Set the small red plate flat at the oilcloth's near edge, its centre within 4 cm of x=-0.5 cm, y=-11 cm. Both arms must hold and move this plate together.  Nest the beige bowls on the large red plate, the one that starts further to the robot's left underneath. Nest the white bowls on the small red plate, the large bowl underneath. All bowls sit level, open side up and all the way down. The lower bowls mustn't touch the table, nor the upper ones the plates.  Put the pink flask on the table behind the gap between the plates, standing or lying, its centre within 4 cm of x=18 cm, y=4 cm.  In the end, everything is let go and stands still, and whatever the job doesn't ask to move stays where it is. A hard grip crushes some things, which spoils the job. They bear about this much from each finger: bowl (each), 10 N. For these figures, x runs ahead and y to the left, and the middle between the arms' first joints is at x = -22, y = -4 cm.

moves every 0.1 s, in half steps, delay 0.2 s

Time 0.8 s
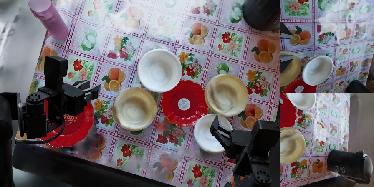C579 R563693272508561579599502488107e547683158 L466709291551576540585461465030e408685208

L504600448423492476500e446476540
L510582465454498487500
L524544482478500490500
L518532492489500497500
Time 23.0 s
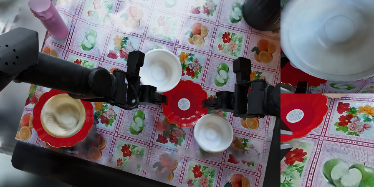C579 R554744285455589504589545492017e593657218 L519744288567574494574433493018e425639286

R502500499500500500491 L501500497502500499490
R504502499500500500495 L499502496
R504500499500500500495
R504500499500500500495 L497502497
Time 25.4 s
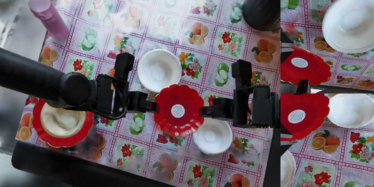C579 R545714276454589503588546492005e602651208 L511715279567574493573432492002e405622284

R472410503 L465410503500500500498
R447430498502504499495 L441430500500504500498
R431446495504506499495 L426446498
R417472489501506497495 L412472494501504502498
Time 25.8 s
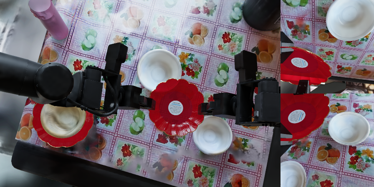C579 R539700275454589504588546490005e604647208 L505700279567573492573432491002e393616279

R412488486499506498495 L408488494499506503498
R418498472500508500495 L414498481499506503498
R429500462502510499495 L426500473500506500498
R471500442500510500495 L466500452500508500498
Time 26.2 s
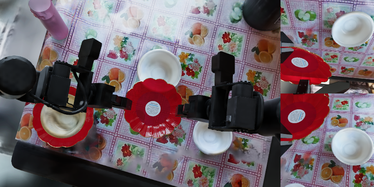C579 R521696272455589507588546486005e603649208 L487696277567574489573432487002e379613268

R507500431500510500495 L504500440501508502498
R544502427500510500495 L539502437501508502498
R561506428497508499495 L557508436498508501498
R563528436497506499495 L560530443500506500498
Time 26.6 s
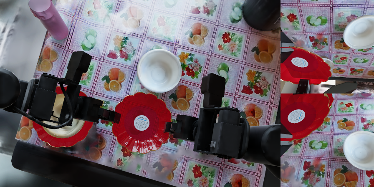C579 R519696258455589510587546481005e606647198 L486696266566574486572432484002e376615265

R558552444499506498495 L553552449501506502498
R546572452497506499495 L541572458
R537584463 L531584467
R527592473 L521594474
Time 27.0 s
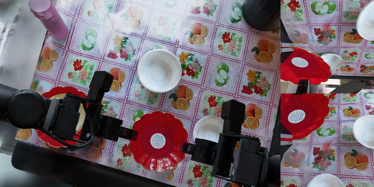C579 R530705247455589512586546479005e612639184 L497705256566574484571432480002e388620275

R521596479 L515596481498502501498
R514598485 L508598487
R511598488497504499495 L507600489
R508592491 L504594492
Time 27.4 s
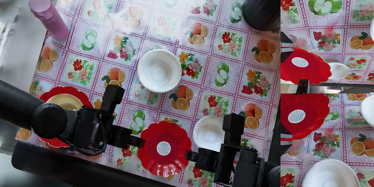C579 R534723244455589512586546478005e611641181 L501723253566573483570432480002e399630280

R507586496e476550497 L501586496
R504562501e478542497 L500564500
R504544501 L500544500
R505526503 L501526504
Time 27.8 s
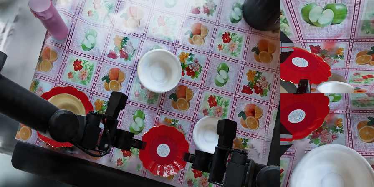C579 R535739242456589512586546477005e607649181 L501739251566573482571432480002e406639281

R503518503 L499520504
R504514505 L499514504
R504512505 L499512504
R505506503 L501508504
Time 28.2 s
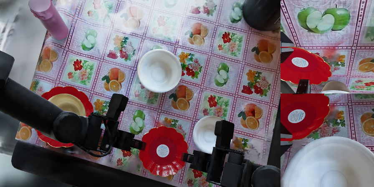C579 R535743242456589512586546477005e606652181 L501743251566573482571432480002e408642280

R505504503 L501504504
R505504503 L501504504e494506495
R505504503 L501502504e494506495
R505504503
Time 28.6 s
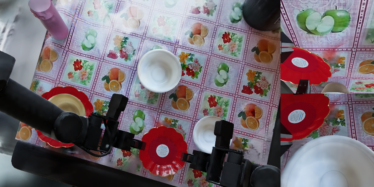C579 R535744242456589512586546477005e606652181 L501744251565573482571432480002e408643280

R505504503
R505504503
R505504503
R505502503500502500515 L499500503501500502518
R505502503500502500515 L499500503501500502518
R505500503498502501512 L502500506500500500515
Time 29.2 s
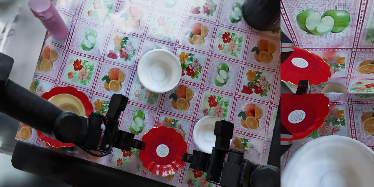C579 R535744242456589512586546477007e606652181 L501744251565574482571432480005e407643280

R497496503 L504496505500498500505
R497498503 L502498508
R495496504 L503496503
R495496504
